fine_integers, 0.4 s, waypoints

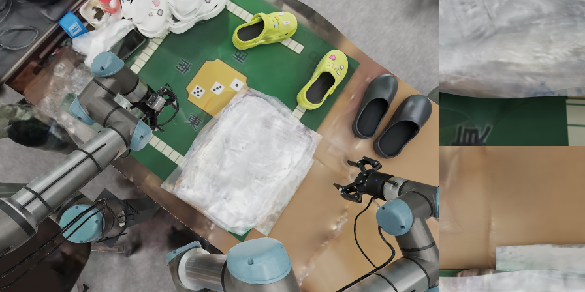R 616 -358 164, -2 53 -85, -100 -3 1, 87. L 428 227 156, 2 -49 -87, -100 -5 0, 88. Camera 325 -60 1138, 13 9 -99, 58 -81 0
61624,-35776,16392,-19325,18838,5638,8701,42846,22677,15638,19833,-18836,5195,8760

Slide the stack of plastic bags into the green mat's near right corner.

61616,-35961,16889,-19345,18834,5604,8760,42840,22782,15955,19827,-18873,5230,8721
